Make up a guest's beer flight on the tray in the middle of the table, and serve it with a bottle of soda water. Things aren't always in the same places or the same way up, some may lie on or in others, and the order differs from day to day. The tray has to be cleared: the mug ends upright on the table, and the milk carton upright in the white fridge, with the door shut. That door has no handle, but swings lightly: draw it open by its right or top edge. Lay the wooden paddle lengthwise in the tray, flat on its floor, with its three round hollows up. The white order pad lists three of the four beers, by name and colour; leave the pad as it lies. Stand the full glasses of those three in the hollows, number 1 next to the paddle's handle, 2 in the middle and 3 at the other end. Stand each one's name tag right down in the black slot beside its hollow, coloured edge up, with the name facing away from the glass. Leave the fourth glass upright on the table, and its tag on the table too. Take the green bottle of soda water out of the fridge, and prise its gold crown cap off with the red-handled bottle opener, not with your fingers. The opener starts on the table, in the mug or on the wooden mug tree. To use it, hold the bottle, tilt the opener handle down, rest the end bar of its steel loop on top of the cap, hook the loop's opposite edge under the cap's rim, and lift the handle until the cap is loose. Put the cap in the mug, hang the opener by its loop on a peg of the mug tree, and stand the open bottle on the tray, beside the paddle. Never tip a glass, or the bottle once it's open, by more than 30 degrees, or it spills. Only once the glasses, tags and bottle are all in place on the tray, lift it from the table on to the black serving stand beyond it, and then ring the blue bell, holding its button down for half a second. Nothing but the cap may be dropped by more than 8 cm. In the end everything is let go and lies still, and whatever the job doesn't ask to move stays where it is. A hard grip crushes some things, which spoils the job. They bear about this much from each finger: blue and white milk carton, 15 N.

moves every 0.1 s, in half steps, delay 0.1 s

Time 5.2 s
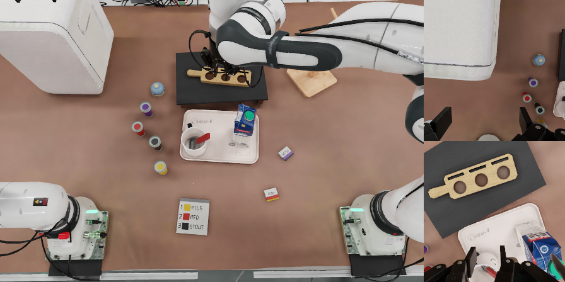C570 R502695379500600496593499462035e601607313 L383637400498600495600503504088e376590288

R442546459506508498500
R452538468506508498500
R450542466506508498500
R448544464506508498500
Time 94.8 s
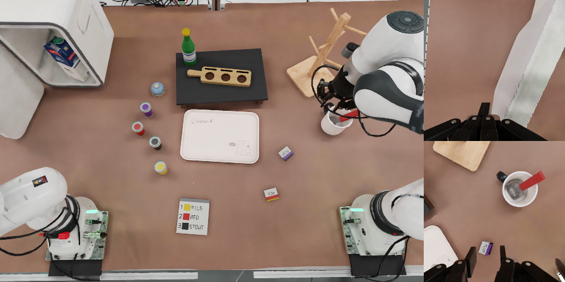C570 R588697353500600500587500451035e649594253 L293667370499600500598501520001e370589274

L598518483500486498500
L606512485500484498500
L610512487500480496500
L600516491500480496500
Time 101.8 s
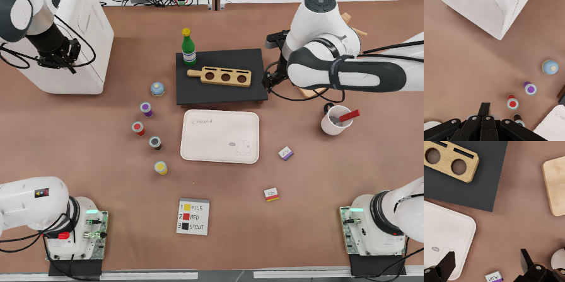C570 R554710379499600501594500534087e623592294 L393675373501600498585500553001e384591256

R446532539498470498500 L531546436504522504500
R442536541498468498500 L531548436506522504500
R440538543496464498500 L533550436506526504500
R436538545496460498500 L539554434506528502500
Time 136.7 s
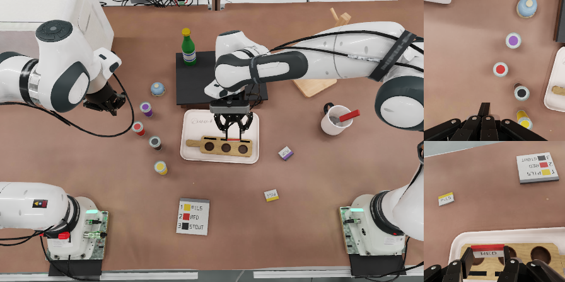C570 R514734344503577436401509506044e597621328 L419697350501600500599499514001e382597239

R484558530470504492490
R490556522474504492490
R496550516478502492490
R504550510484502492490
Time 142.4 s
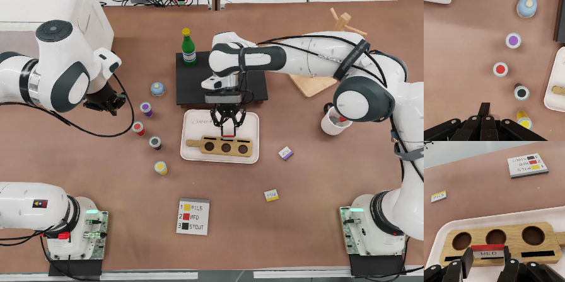C570 R511747349503566425401513507045e591643339 L419697350501600500599499514001e382597239

R494512498
R494510498
R494506498
R494506498
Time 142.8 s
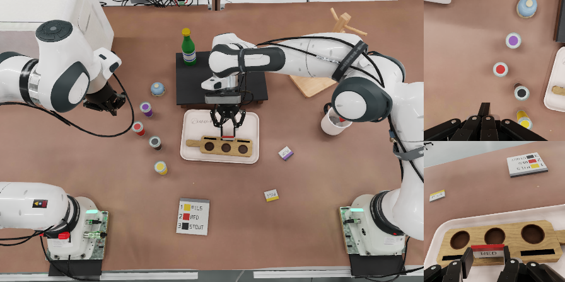C570 R511748349503566425401513508045e591645339 L419697350501600500599499514001e382597239

R494504500
R492504500
R492504500
R492504500
R496504500
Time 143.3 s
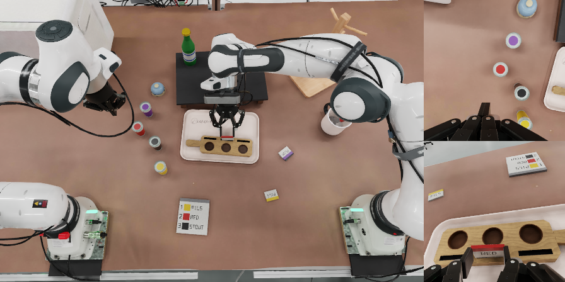C570 R510749349503566425401512507045e590646339 L419697350501600500599499514001e382597239

hold
R500506500
R500508500
R500510500
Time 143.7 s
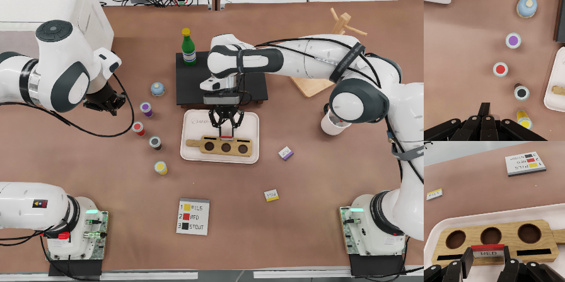C570 R510750349502566425401512507045e590646339 L419697350501600500599499514001e382597239

R500514500
R500512500
R500510500
R500510500
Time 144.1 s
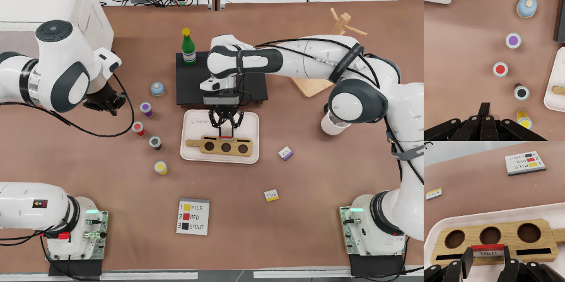C570 R510750349503566425401512507045e590647339 L419697350501600500599499514001e382597239

R500510500
R500510500
R500510500
R500510500
R500510498
R500510498
R500510498500500500514
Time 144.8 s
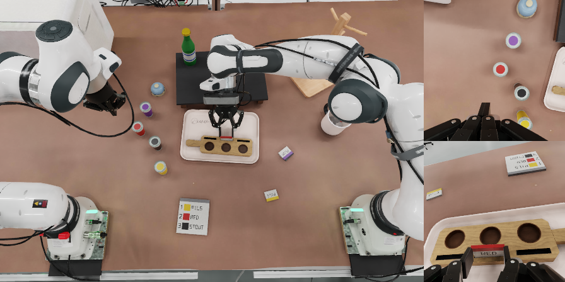C570 R510750349503566425401512507045e590647339 L419697350501600500599499514001e382597239

R500510498500500500513
R500510498500500500513
R500508498500500500508
hold
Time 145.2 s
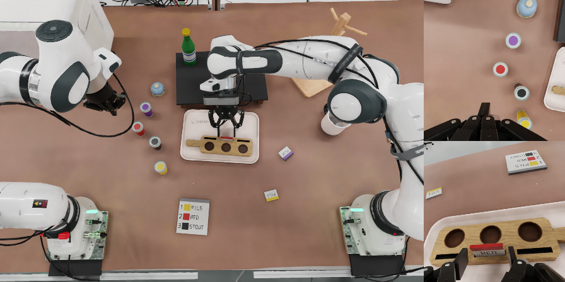C570 R510752349503565424401513507057e590648340 L419697350501600500599499514001e382597239

R498494502
R498490502
R500490502
R502492500
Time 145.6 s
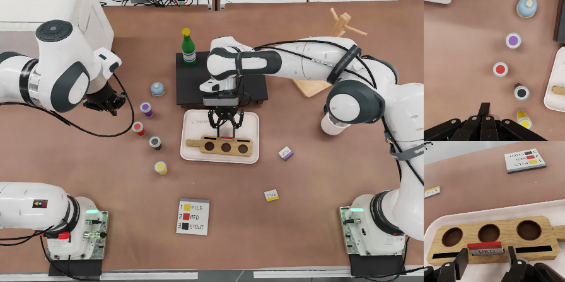C570 R509752349503566425401512507057e589649340 L419697350501600500599499514001e382597239

R504494498
R504494498
R504494498
R504494498
R506472512
R508448524
R532424532506508496500
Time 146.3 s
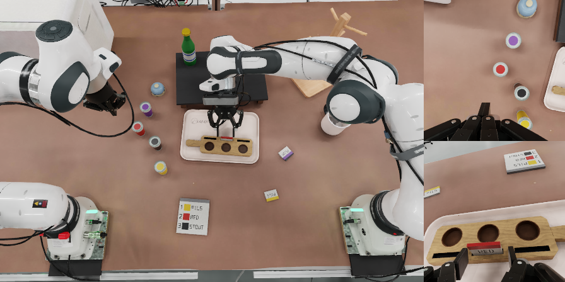C570 R509750350503566425401512507057e590647339 L419697350501600500599499514001e382597239

R556410535514516492500
R596406521524524488500
R628410505532532486500
R650414487536536482500
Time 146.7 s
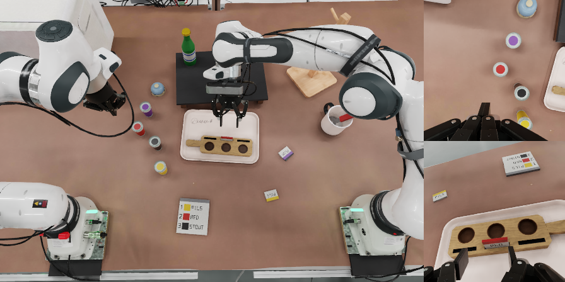C570 R515738357498573431402514517057e597634336 L419697350501600500599499514001e382597239

R624440475526528486500
R626442469528532486500
R622444473530536488500
R632440477534540488500
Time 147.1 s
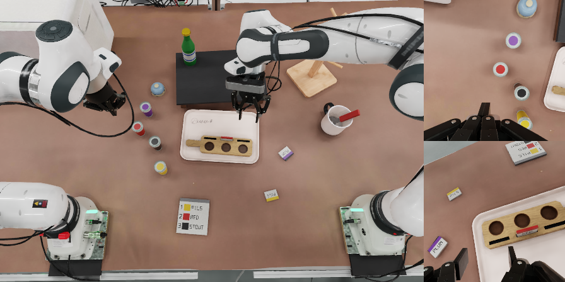C570 R532728356497583444407518531057e609611323 L419697350501600500599499514001e382597239

R642428479538544488500
R648420481540544488500
R648416479542546488500
R646418479542544488500
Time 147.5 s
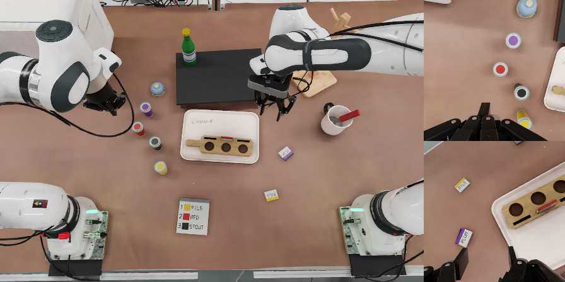C570 R552718356495592461416517551057e620596302 L419697350501600500599499514001e382597239

R646420481542544488500
R646422483542542488500
R646426489544542486500
R642428491544540486500
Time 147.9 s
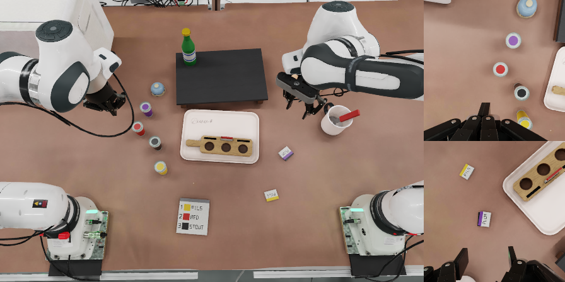C570 R569707354496597478427512567057e629590279 L419697350501600500599499514001e382597239

R620438493538534490500
R598450495532528492500
R564470499522518496500
R538486502514510498500
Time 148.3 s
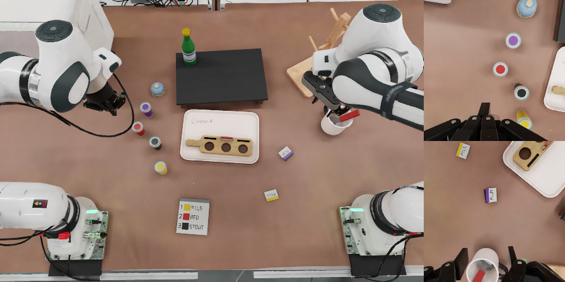C570 R586697352501600497440503580057e636592256 L419697350501600500599499514001e382597239

R520496504506506500500
R512500508504504502500
R508500510
R508498510
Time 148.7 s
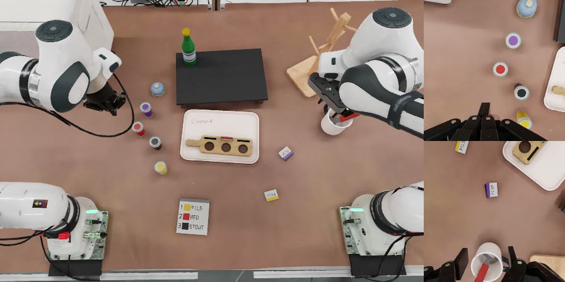C570 R587697352501600498441502580057e637593252 L419697350501600500599499514001e382597239

R508498508
R506498504
R504498502
hold
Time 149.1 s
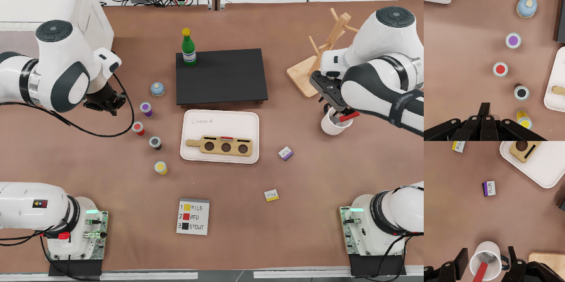C570 R588697353500600499442501581057e638593252 L419697350501600500599499514001e382597239

L500500500500500500540
L500500500500500500540
L500500500500500500540
L500500500500500500540
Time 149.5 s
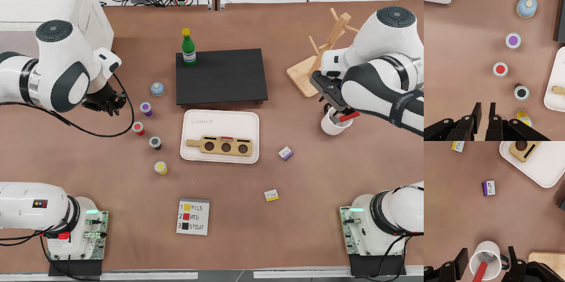C570 R588697353500600499442500581057e638593252 L419697350501600500599499514021e382597239

L500500500500500500534
L500500500500500500522
L500500500500500500510
hold
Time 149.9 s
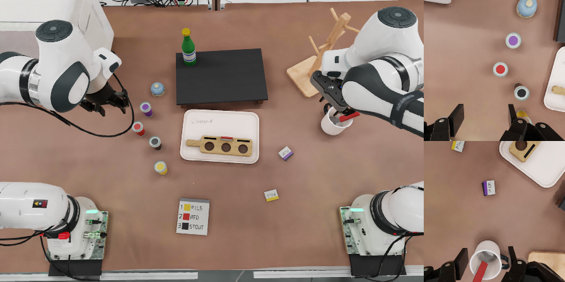C570 R589697353500600500442500581057e638593251 L419697350501600500599499514061e382597239

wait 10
L506498500500504502500e498498504
L520494502498514502500e494492516
L544488504498528502500e486484534
L572480507496544502500e479474560
L600474509492560504500e475464588
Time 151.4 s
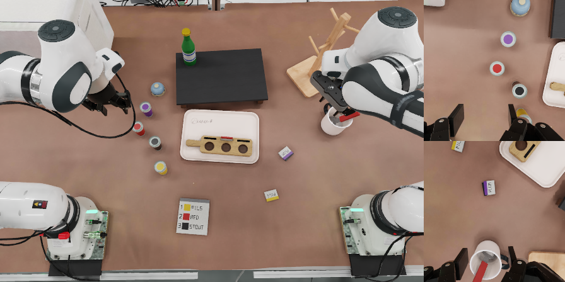C570 R589697353500600500442500581057e638593251 L422696349501600500600499506061e381596241

L620472513490576508500e477458620
L640474517488588510500e489456648
L660480517488598512500e506462670
L676492518488606514500e532472684
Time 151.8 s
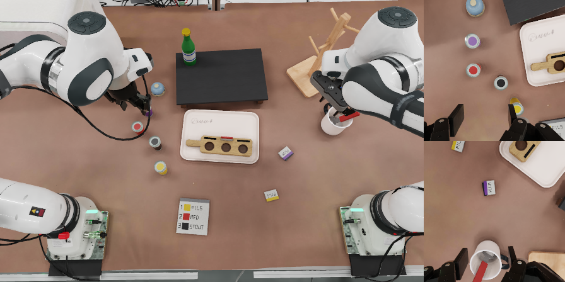C570 R589697353500600500442500581057e638593251 L443690349499600498592500462061e378592255

L692506512490612516500e560486691
L704522506490616520500e592506687
L714540496494620522500e626526673
L722560486496620526500e657550651
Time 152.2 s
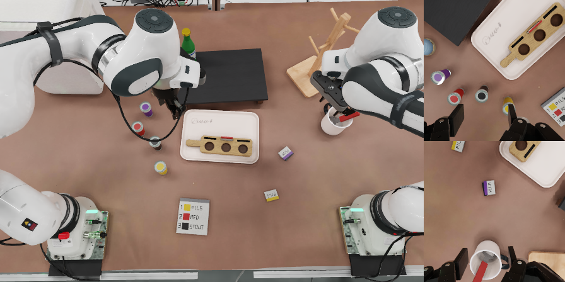C570 R589697353500600500442500581057e638593251 L471691346490599497554503416061e387591277

L726580472500622530500e681572622
L724598456504620532500e697594588
L721612440510618534500e706614550
L711622424514616536500e704630510
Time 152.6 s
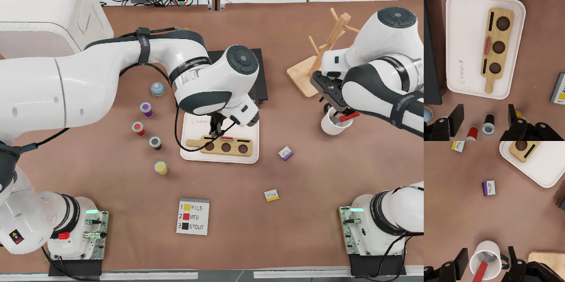C570 R589697353500600500442500581057e638593251 L499703339479598505501506400061e406598291

L697626410520612538500e694644476
L683626398524608538500e677652444
L665620390526602536500e653658421
L647612387528596534500e627656405
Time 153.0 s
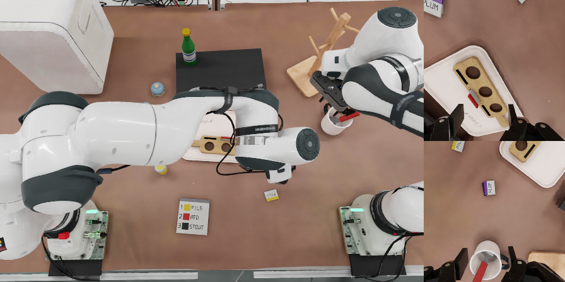C570 R589697353500600500442500581057e638593251 L526724321471592527444507418061e433616288

L627600389530588530500e601650399
L609584397530578526500e577640401
L591568407530568522500e555626409
L575552423526556518500e539610422
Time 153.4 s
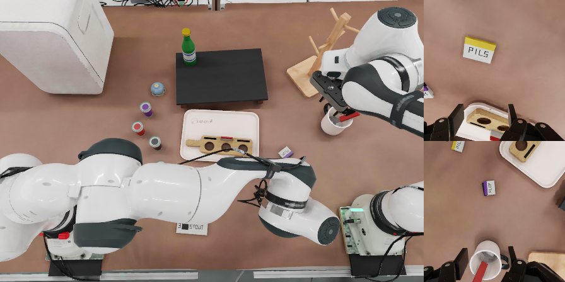C570 R589697353500600500442500581057e638593251 L542741300475583550412503452061e448636273

L561534445522542514500e527590440
L546516470516528508500e516566462
L536500496512516504500e510540482
L526490512508508500500
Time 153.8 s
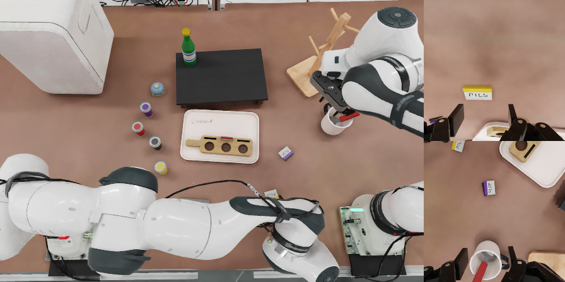C570 R589697353500600500442500581057e638593251 L549750288481576562404498473061e452648263

L520484518506504498500
L516484516506504498500
L514486512506502498500
L512488510506502498500
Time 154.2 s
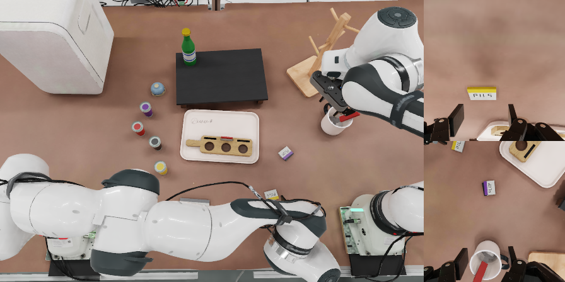C570 R589697353500600500442500581057e638593251 L550749289481575563404498474061e452649263

L510492508
L508498504
L504502500
L502504498
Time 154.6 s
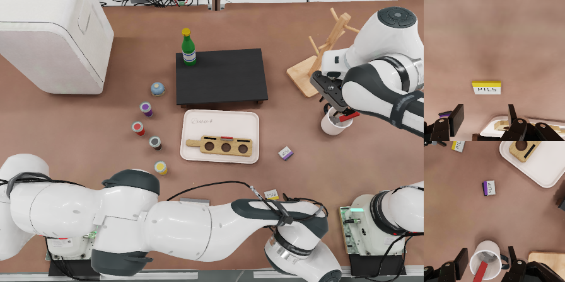C570 R589697353500600500442500581057e638593251 L551747290482574565403500474061e452650263

L500504498
hold
hold
hold
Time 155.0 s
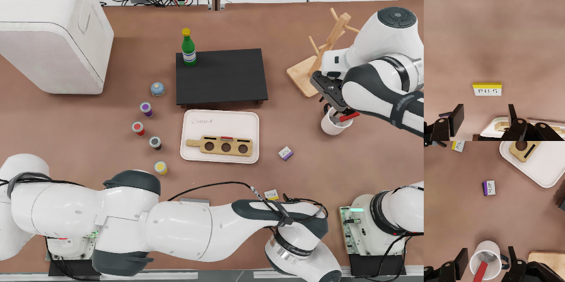C570 R589697353500600500442500581057e638593251 L552748290482574565403500474061e453651263

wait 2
L498514506
L498526510
L498532510
L500536508
L504534506
L506530504
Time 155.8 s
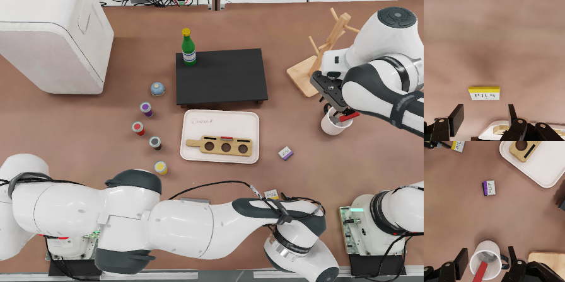C570 R589697353500600500442500581057e638593251 L550751292481574565403498474061e453652263

L508524504
L508522504
L508520504
L508520502
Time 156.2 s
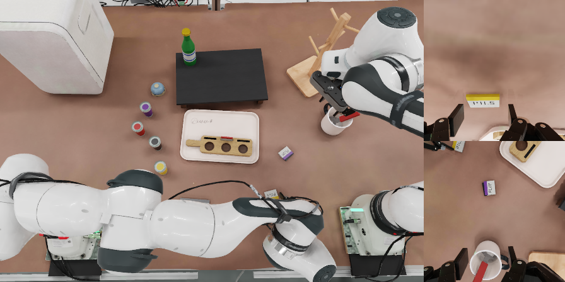C570 R589697353500600500442500581057e638593251 L550755293481574565403498474061e453654264

L508520502
L508516502
L508512500
L508508500
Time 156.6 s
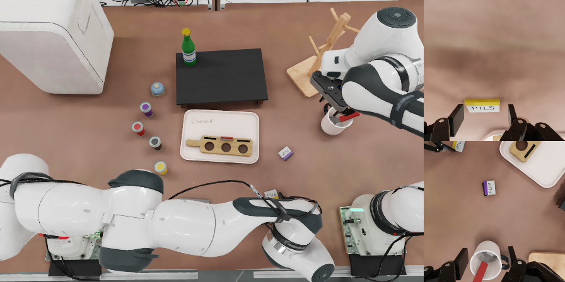C570 R589697353500600500442500581057e638593251 L550757293481574565403498474061e454655264

L510504500
L510504500
L508504500
L504504502
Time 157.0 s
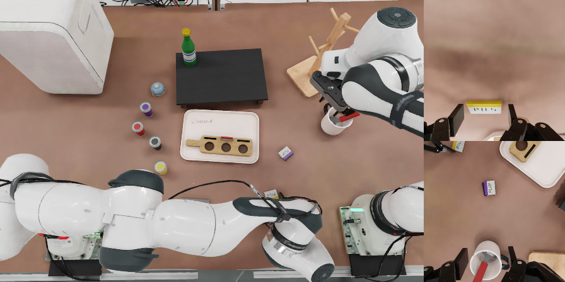C570 R589697353500600500442500581057e638593251 L551757293482574565403499474061e454655264

hold
hold
hold
hold
